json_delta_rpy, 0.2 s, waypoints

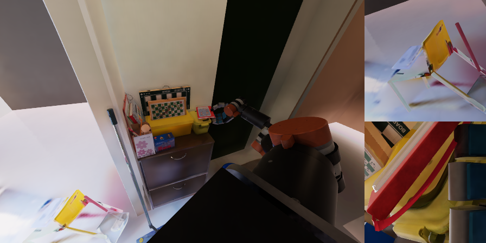R 619 -807 167, 66 75 -2, -4 6 100, 5, tips -100 -71 132, -86 -91 121, -55 -96 105, -30 -111 100. L 452 441 -158, 86 30 -40, 31 -95 -6, 144, tips -105 36 147, -157 205 127, -127 222 126, -95 235 127. Base. Head -42 34. Camera 111 -37 677, 62 -55 -56, -67 -75 0

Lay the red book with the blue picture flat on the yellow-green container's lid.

{"right": {"position": {"x": 4.6, "y": -0.1, "z": -9.4}, "rotation": {"roll": -0.1, "pitch": 0.0, "yaw": 0.4}, "grip": 0.02, "index": {"index_x": -0.2, "index_y": -0.2, "index_z": 0.2}, "middle": {"middle_x": 0.3, "middle_y": 0.6, "middle_z": -0.8}, "ring": {"ring_x": 0.0, "ring_y": 0.1, "ring_z": -0.1}}, "left": {"position": {"x": -0.2, "y": 0.0, "z": 0.2}, "rotation": {"roll": 0.0, "pitch": 0.0, "yaw": 0.1}, "thumb": {"thumb_x": 0.4, "thumb_y": -0.2, "thumb_z": 0.0}, "middle": {"middle_x": 0.1, "middle_y": -0.2, "middle_z": 0.1}, "ring": {"ring_x": 0.0, "ring_y": 0.1, "ring_z": 0.0}}, "base": {"forward": -0.1, "left": 0.1, "turn_left": 0.0}}
